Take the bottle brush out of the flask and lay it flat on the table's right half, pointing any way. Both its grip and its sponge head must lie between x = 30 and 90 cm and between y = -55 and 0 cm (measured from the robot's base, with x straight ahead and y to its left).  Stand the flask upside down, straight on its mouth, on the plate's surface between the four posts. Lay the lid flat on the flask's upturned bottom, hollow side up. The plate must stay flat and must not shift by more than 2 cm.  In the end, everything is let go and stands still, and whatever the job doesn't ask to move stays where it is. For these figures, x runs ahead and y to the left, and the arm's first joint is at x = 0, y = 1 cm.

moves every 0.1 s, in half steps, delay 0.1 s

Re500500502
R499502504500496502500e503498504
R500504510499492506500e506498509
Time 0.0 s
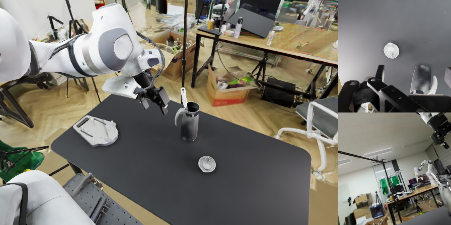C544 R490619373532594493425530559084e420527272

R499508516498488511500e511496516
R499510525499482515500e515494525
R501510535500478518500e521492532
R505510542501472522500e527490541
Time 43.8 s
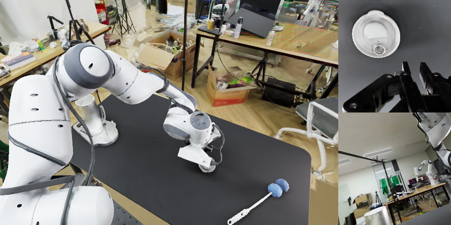C544 R537703391513595530409499542018e441568355

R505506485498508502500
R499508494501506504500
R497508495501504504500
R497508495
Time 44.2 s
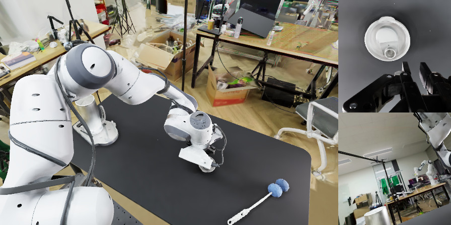C544 R540703388516595527411502546018e442568355

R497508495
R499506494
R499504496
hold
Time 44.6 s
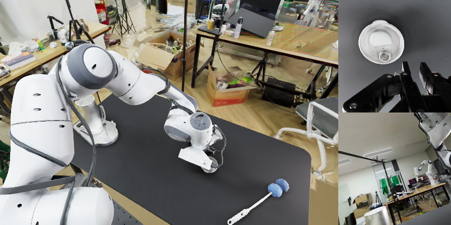C544 R539704388515595527412501547018e443568355

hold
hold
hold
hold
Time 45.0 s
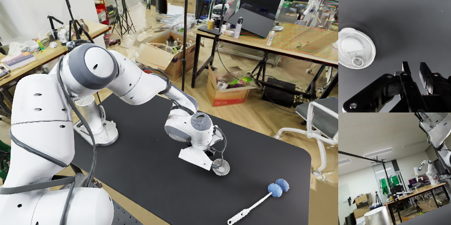C544 R539704388515595527412500547018e443568355

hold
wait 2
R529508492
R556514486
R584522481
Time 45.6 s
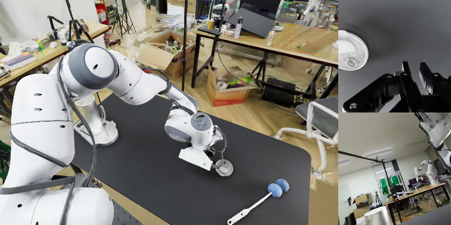C544 R540704387515595527412500547018e444568355

R583524485
R583540489
R576550492
R569556498
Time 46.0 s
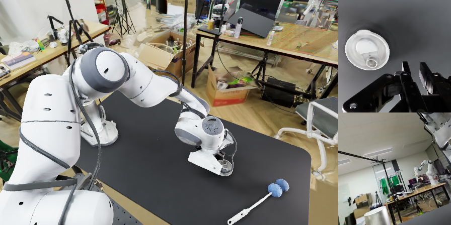C544 R551704383516595527413500550018e451570355

R561556500498494500500
R547550502500494500500
R532550508500494500500
R519548510500494500500
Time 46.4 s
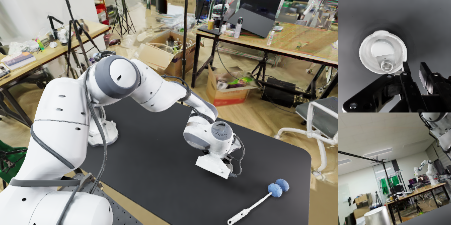C544 R558709381516595527413500550018e457576356

R513546514500494500500
R509544512502494500500
R511542512
R512540510
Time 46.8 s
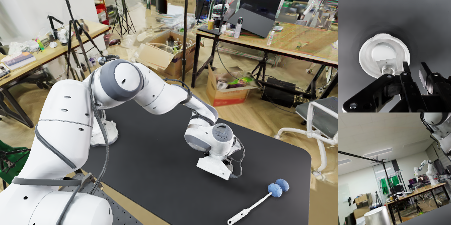C544 R559713381515596526413501549018e458579357

R512540510
R512538510
R512532510
R512526510
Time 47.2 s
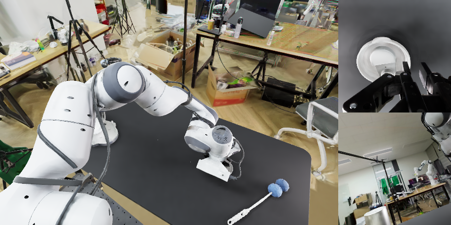C544 R559716381515596526413500549018e459581358

R512522510
R512520510
R509520506
R507516503
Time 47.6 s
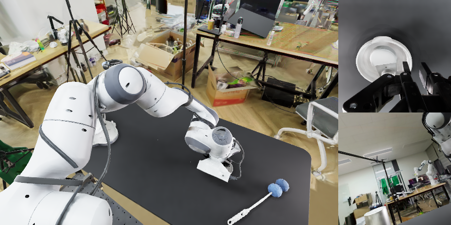C544 R560717382515595527412500548018e460583358

R502510502
hold
R500496502
R498492502
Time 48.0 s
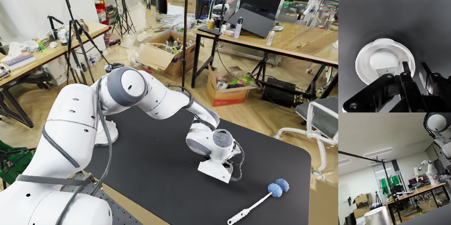C544 R560720382515595527412500547018e460586359

R498492500
R498494498
R498494498
R498494498
R496496499
R496496499
R494496499
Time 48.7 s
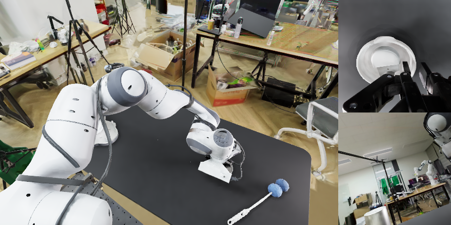C544 R561719383515595527412500547018e460586359

R494496499
R496496499500500502482
R495496497500500502482
R495496497500500502486
R497496496498500500495
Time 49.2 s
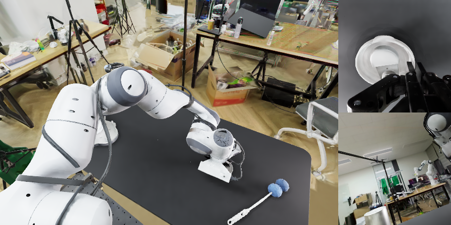C544 R560719383515595528412500547005e460585359

R497498496
hold
R500452498
R502406498
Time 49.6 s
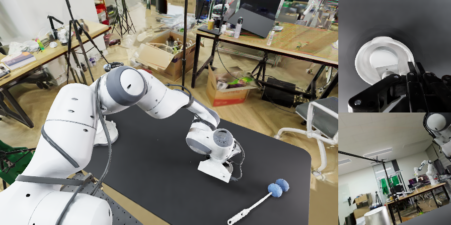C544 R560718383515595528412500547004e460584358

R496364501
R487340507
R471334508
R459338511503504504497
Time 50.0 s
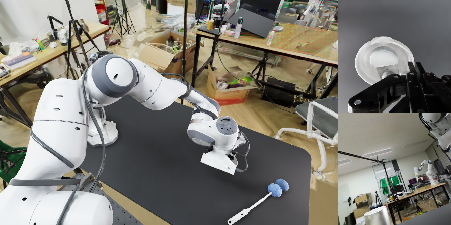C544 R562701383516595526411502546004e455574356

R448342513503502505497
R442346516
R439346519
R439346521
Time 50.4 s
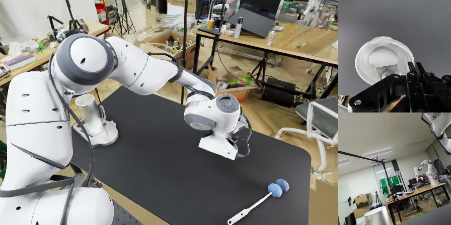C544 R556678384515595526411501546004e445559349

R441344522
R442344524
R459386521
R475430519
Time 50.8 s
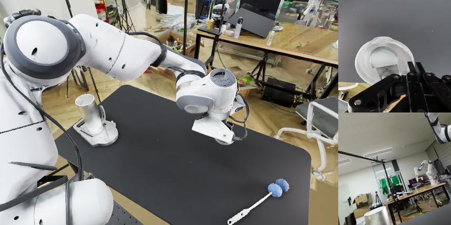C544 R548656386514596526411501547004e436547339

R493466514
R504482511
R509480514
R510478518
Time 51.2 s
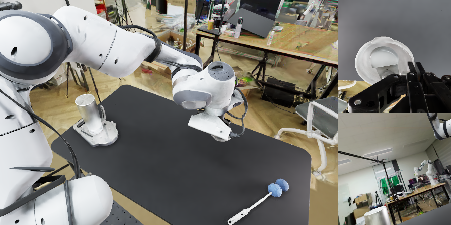C544 R545653385512596527412498547004e433543334

R510478520
R510480518
R509486512
R505492505
